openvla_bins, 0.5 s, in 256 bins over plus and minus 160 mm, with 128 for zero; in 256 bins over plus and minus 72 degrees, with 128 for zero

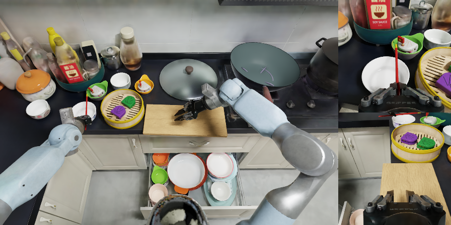R 33 23 969, -73 36 58, 5 -82 58, 27. L -397 16 971, -16 -24 96, 98 -16 12, 6. Camera 891, 0 -58 -82

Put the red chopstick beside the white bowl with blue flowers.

118 127 128 128 129 129 67 107 123 146 128 125 125 0
